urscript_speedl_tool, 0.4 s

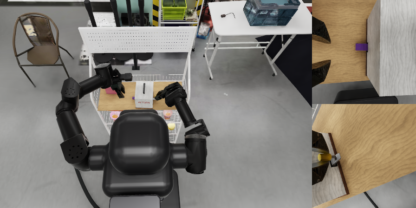R 25 1204 755, -56 79 24, -45 -5 -89, 13. L -218 1170 749, 22 98 -1, -2 -1 -100, 32. Camera 1268, 2 87 50, 100 -2 0

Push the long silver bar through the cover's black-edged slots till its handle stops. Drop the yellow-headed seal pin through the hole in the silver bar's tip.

speedl(in_tool([-0.018, 0.003, -0.016, 0.00, 0.00, 0.00]), a=5) # right
rq_move(255) # right
speedl(in_tool([0.000, 0.000, 0.000, 0.00, 0.00, 0.00]), a=5) # left
rq_move(168) # left
